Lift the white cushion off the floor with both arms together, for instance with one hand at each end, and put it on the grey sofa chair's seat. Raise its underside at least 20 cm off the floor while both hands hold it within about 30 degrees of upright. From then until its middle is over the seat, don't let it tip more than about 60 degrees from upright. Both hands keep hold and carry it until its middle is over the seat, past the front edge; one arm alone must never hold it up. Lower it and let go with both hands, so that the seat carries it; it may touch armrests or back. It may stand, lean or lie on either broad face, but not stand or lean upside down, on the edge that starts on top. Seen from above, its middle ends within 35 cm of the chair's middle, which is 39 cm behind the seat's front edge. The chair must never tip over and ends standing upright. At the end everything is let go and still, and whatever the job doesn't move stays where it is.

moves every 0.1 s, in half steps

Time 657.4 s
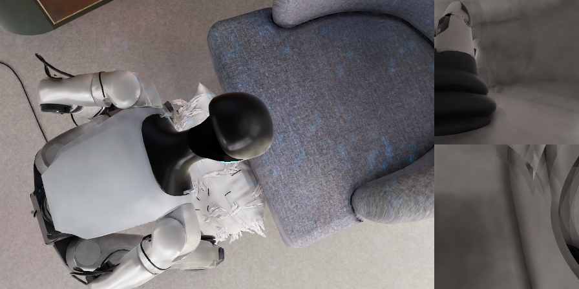C576 R460819264529540587505408540084e453737240 L446809341577540450479589540084e421728337

R517502481499484496500 L499504516504514499500
R535504461497470490500 L499508534510526501500
R556506447497452484500 L504516550516544501500
R569510446496446482500 L508520558520552503500
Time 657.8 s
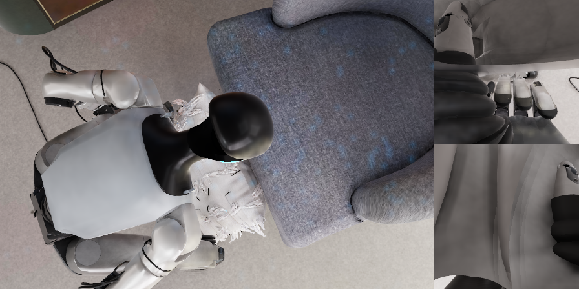C576 R467820257512539591491409540084e459738235 L448812347567544440487587548084e423730342

R584516453493438478500 L515530560524558504500
R590520461491434478500 L520538558525562507500
R597522476489432475500 L527546551525564508500
R598524487487432476500 L531550546525564508500
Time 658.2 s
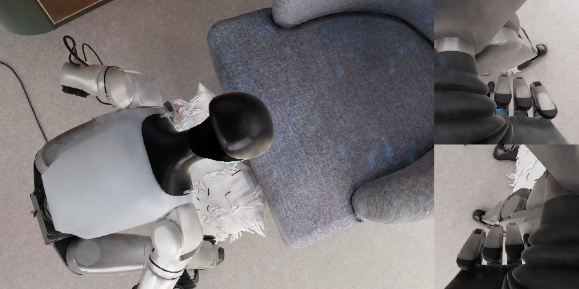C576 R485824251481545587461415535084e472743230 L454819357542555427506578562084e431737350

R596526503485432476500 L534550541526564509500
R593528513483432475500 L536550538528564512500
R589528524484432473500 L538546530527564514500
R584526533481432475500 L540542526527562514500
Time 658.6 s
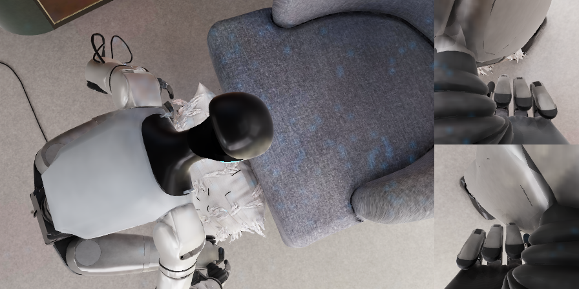C576 R501829255455556569437425519084e485748231 L464827363511568427528568568084e442745355

R572522537481438475500 L535532521527558514500
R562518540481442476500 L532524517527554514500
R551510541484452478500 L528516512521546512500
R544506538486458480500 L529510508518538508500
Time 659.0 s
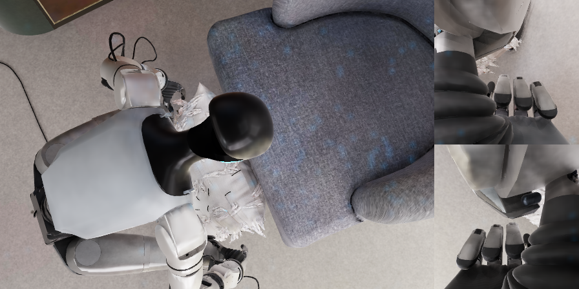C576 R511833261443568545424435503084e493752235 L469832365485577438543562566084e449748357

R530502523492476487500 L518504508513524505500
R521498512497490490500 L512500508508512501500
R520494511503498492500 L510498508504506499500
R520494511502500494500 L512496508
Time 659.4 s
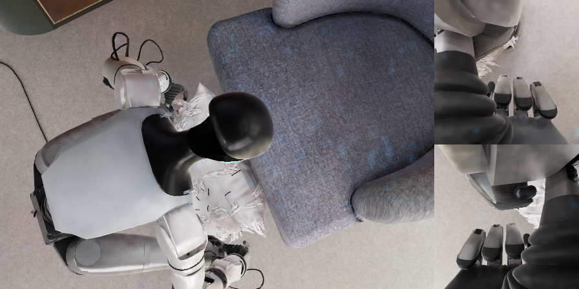C576 R512833263442572538422437499084e494753236 L470832365479578441546561565084e450748357

R520494511 L510496508
R518494510 L510498508
R518494510504500495500 L508498507
R520494511504500495500 L508498507
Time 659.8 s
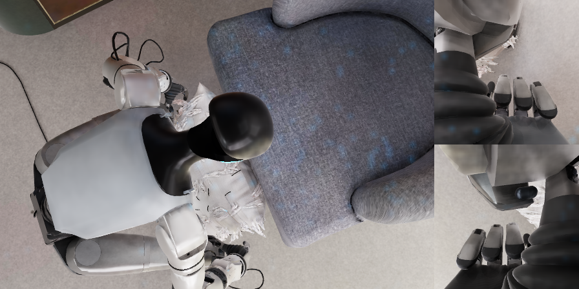C576 R512833262442572538423437500084e494753236 L470832365479579442546560565084e450748357

R520494511504500495500 L511498506
R518494510504500495500 L511498506
R518494510502500494500 L511498506
R518494510502500494500 L511498506
R520494511504500493500 L511498506
R520494511504500493500 L507498504
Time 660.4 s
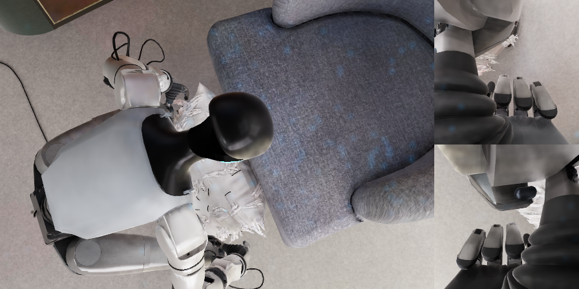C576 R512833263442572538422437500084e494753236 L470832365479579442546560565084e450748357

R520494511504500495500 L505498504
R518494508 L503498503
R518494508 L503498503
R518494508502500494500 L503500503
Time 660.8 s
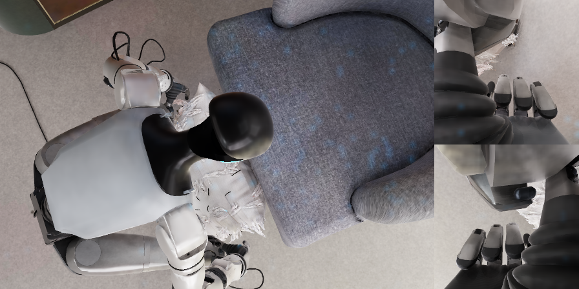C576 R512833263441572538423437499084e494753236 L471832365479579442547560565084e450748357

R520494509502500494500
R520494511504500493500
R520494509504500493500
R522494510504500493500
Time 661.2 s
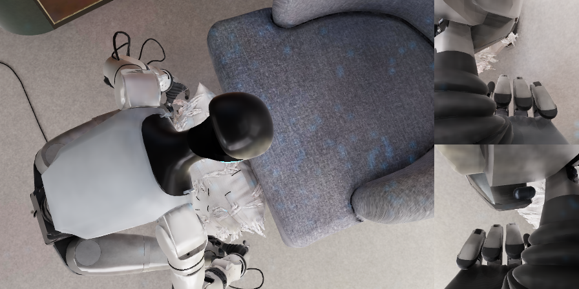C576 R512833263442572538422437499084e494753236 L471832366479579443547560565084e450748357

R520494509
R520494509
R520494509
R520494509
R520494522506500496500 L506500489496500499500
R517494536510498495500 L510502476492502497500
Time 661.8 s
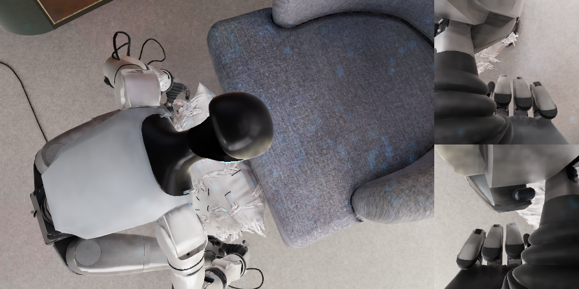C576 R511833263441571538422437499084e494753236 L471832365479579443547560565084e450748357

R515494543512496496500 L514502467489504496500
R515494548514496496500 L513504462489504496500
R515494549514496496500 L516504461489504496500
R513494549514496496500 L516504461489506496500
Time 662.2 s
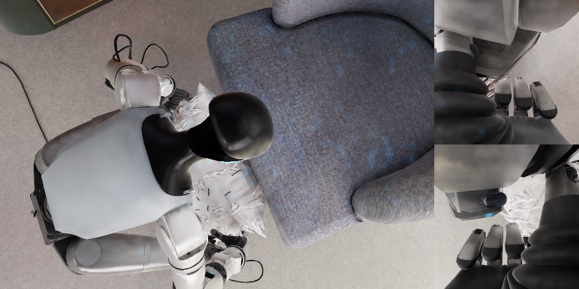C576 R511834269440569541423436494084e494754238 L474833360480576438550562560084e451749356

R510490546514496496500 L517500462487506495500
R505486554518494498500 L522498455486506493500
R505482559520494496500 L523496451484506492500
R504478567524494498500 L530494443480506489500
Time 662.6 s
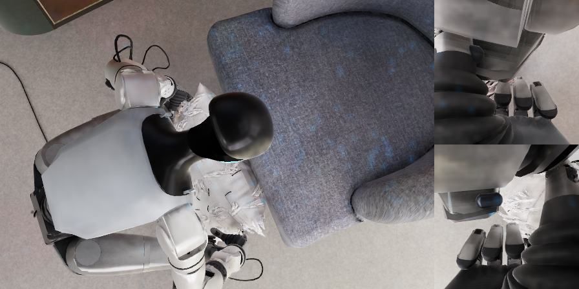C576 R511834270440569541423437494084e494755238 L474833359479576438550562560084e451749356

R502474575528494499500 L536492432477508486500
R500472580530492500500 L539492429475510485500
R494452580535488491500 L536472426477514473500
R487432582538484481500 L532452424479518463500
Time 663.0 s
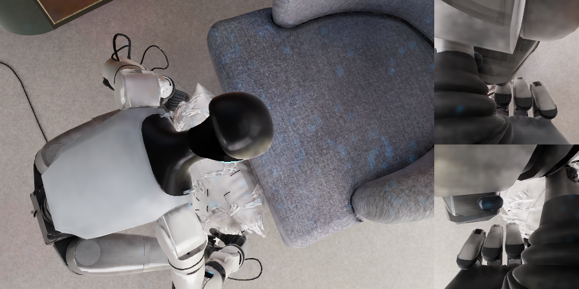C576 R510833270441570540421439492084e493754237 L472831358479577440552561559084e448747357

R484410583543480473500 L535430421483522450500
R489398587545480467500 L546420423484524442500
R491392588546478463500 L549414424485526438500
R493390588548476459500 L552412423485528438500
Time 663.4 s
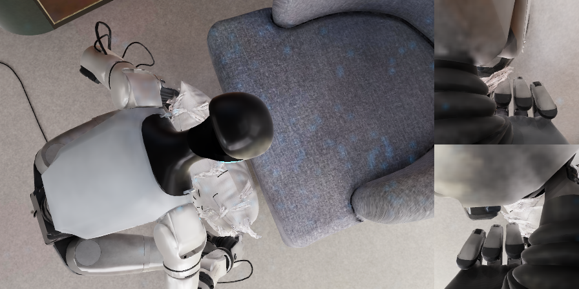C576 R507822269452579538412455483084e489746229 L468821359488585449568545558084e439739359

R495390589548476457500 L550410422487528439500
R495388589547474457500 L547410423487530439500
R495388589547474457500 L549412426489530441500
R495388587547474457500 L549412426489532441500
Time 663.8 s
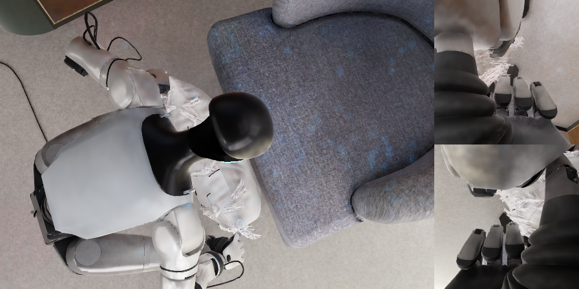C576 R507812268468588536406477473084e486738224 L467810361500592461582522553084e433731360

R497388588547474457500 L550414428490530442500
R501386589547472455500 L550414428492530442500
R503384590546472452500 L551414431494530445500
R500384591548472453500 L552414435495530447500
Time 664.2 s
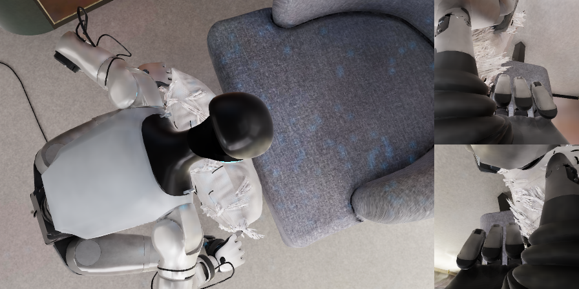C576 R509803266488594533406500466084e483733222 L468800362514595474590499544084e430725360

R497384596550470454500 L552418442499530449500
R493400601551470469500 L548438440491524459500
R493400601552470467500 L545440442493524459500
R492394599553468463500 L546432446496526456500
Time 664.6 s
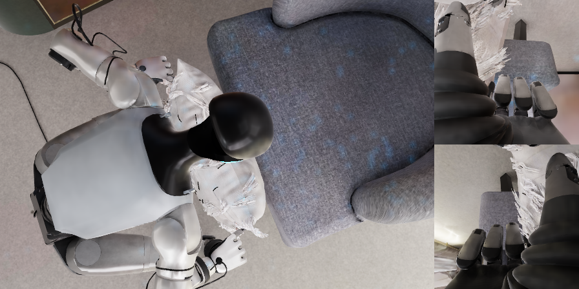C576 R511796266505595532410518461084e481729221 L470792364526595486591481536084e429722359

R492384597552466454500 L547422449502528452500
R488400597551468469500 L545440443494526462500
R484418596548470483500 L540460438484522473500
R480432595549470493500 L535472434477520480500
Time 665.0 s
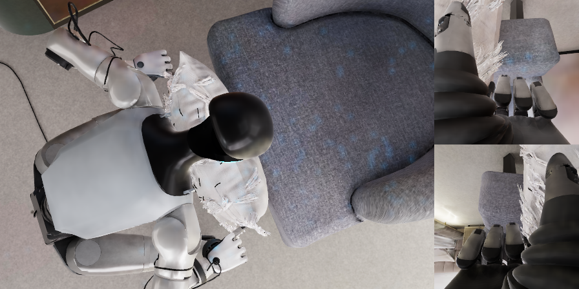C576 R513790266517593532415531458084e480728220 L472787366534594494590469530084e428720359

R478434594548470495500 L531474434475520481500
R476436595550470496500 L531476434475520481500
R476436595549470498500 L529476434475520481500
R474438595549470498500 L529476434474520483500
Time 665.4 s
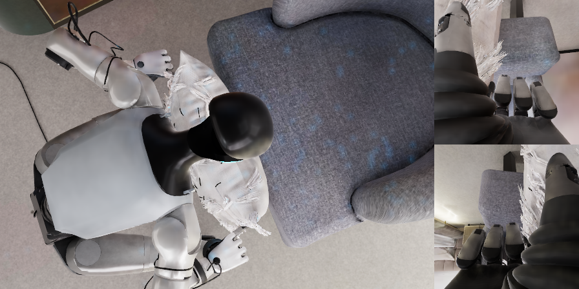C576 R513790266518593532415532457084e480728220 L472787366535594495590468530084e428719359

R474438595549470498500 L530478432474520483500
R474438595549470498500 L530478432474520483500
R472438594549472498500 L530478432474520483500
R472438594549470500500 L530478432474520483500
R472440594547470499500 L530478432474520483500
R472440594547470499500 L530478432474520483500
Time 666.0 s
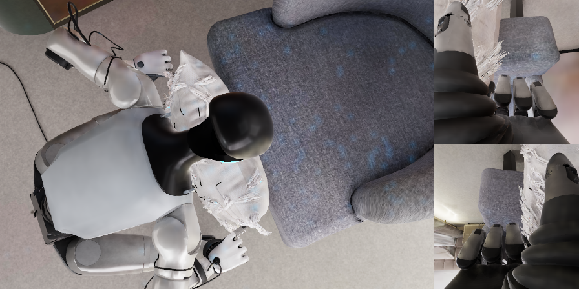C576 R514790266519593533416532457084e480727220 L472786366535594495590468530084e428719359

R472440594549472500500 L530478432474520483500
R472440594549472500500 L530478432472520482500
R479416592551468486500 L536456445483522471500
R488392591554464472500 L543436455493526458500
R505370597557460458500 L559416470504528446500
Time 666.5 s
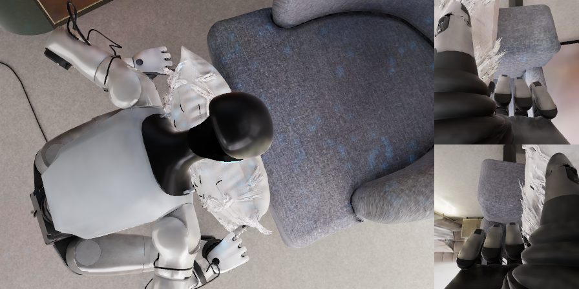C576 R515785267526590536420540456084e480726220 L474782368543590499587459526084e428719359

R517362599555458451500 L570408480511528444500
R532356604550458447500 L586402489516530446500
R540354605543458447500 L599398494520532448500
R552360609535458448500 L616400495520536454500e517506518
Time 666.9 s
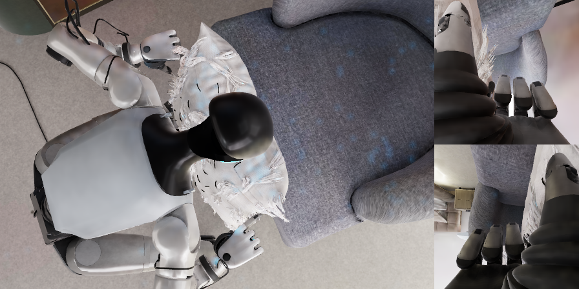C576 R526771272544578544436562455084e483725220 L484770376560579513578439512084e429718361

R558368613525458452500 L626402497519536458500e524510523
R560392614516460459500 L634420491515536469500
R556412614511460468500 L634436487512536479500
R548430614505458480500 L630452479504532489500
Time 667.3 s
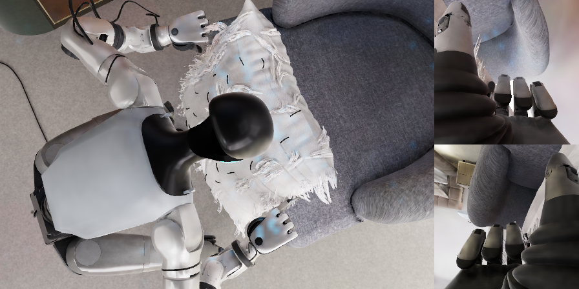C576 R546760280559570541448571453084e493730221 L503761385567571522573432499084e435721366

R532446615500454494500 L622460476499532497500
R518472614499452510500 L613476473492530506500
R510486613499450516500 L608488469485530512500
R499504614500446523500 L597502464480530516500
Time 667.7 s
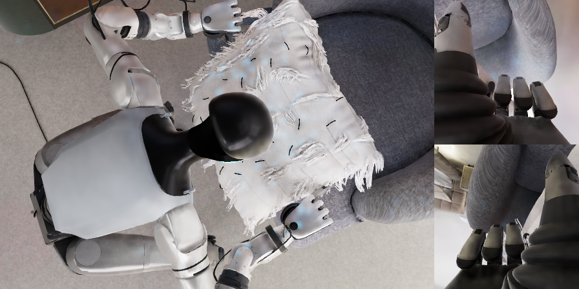C576 R561759285557575535443566452084e504735226 L518761391561576522578438499084e444723372

R491512613501444528500 L589510463477528518500
R481520616503442528500 L581518460475528517500
R475524616504440531500 L576526456475528517500
R466524617505440529500 L567530451475526519500
